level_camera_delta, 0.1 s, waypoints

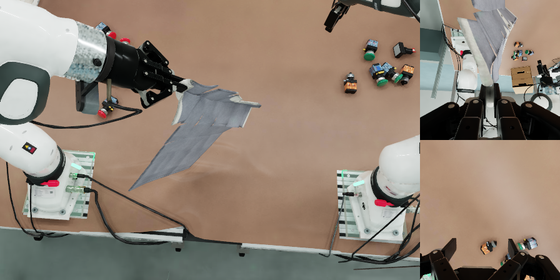R 410 962 761, 1 100 -1, 63 0 78, 89. L -52 633 350, 73 68 9, -12 0 99, 11. Camera 1217, 1 94 35, 100 -1 0

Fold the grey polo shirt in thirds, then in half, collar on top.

R500500500500500500500 L501500500500500500489
